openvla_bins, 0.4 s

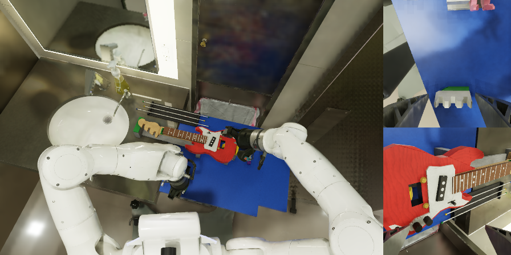R 151 45 964, -48 0 88, -79 -44 -43, 67. L -33 264 1047, 13 51 85, 48 -78 40, 50. Camera 1083, 1 -44 -90

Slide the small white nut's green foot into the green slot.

128 128 128 128 128 128 200 128 128 128 129 127 130 24
